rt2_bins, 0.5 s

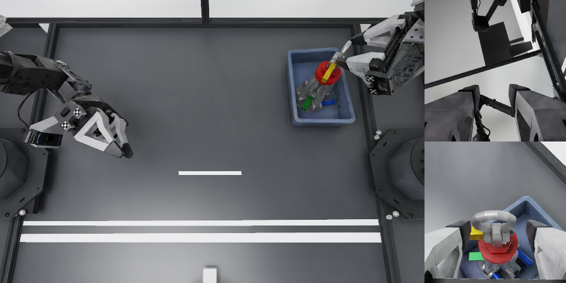R 193 -264 218, 45 65 -61, 81 -58 -1, 49. L 7 155 183, -73 -68 -2, 22 -21 -95, 26. Camera -130 -14 704, 29 1 -96, 0 -100 -1

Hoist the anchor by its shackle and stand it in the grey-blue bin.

0 114 118 159 127 126 131 38 128 128 128 128 128 128 143
